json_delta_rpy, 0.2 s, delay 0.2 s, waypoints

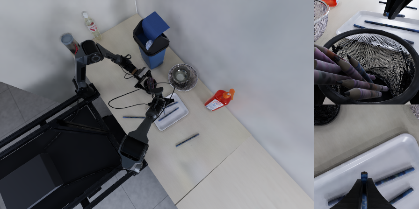R 366 -94 85, 31 17 -93, 84 -51 19, 6. L 373 64 67, 23 -88 -41, -97 -26 0, 86. Camera 191 -265 911, 16 21 -97, 79 -61 0

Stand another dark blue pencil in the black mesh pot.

{"right": {"position": {"x": 2.2, "y": 26.3, "z": 41.3}, "rotation": {"roll": 9.7, "pitch": -9.6, "yaw": -3.4}, "grip": 0.00}, "left": {"position": {"x": 0.0, "y": -0.3, "z": 0.2}, "rotation": {"roll": 0.0, "pitch": 0.1, "yaw": 0.1}, "grip": 0.70}}
